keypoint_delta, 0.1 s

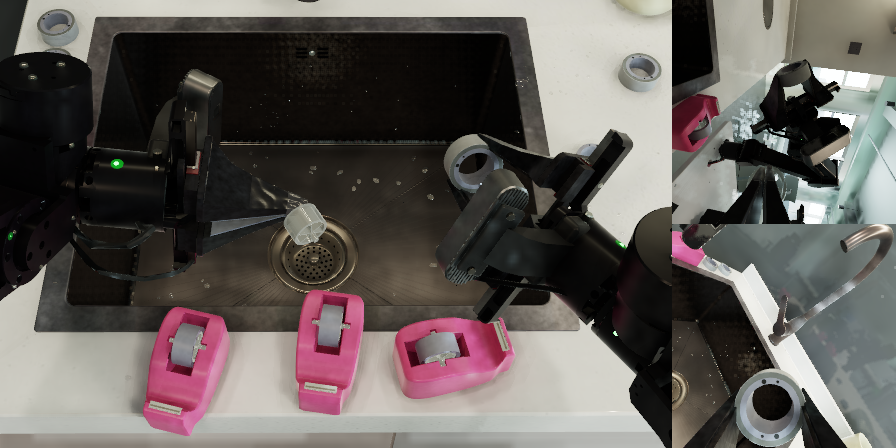R 116 514 356, -56 13 82, 48 -76 44, 41. L -34 511 320, 99 13 -3, 13 -99 9, 3. Camera 686, 1 86 51, 100 -1 0

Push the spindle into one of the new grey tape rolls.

R482510472476468481448471458 L500500500500504499501495500
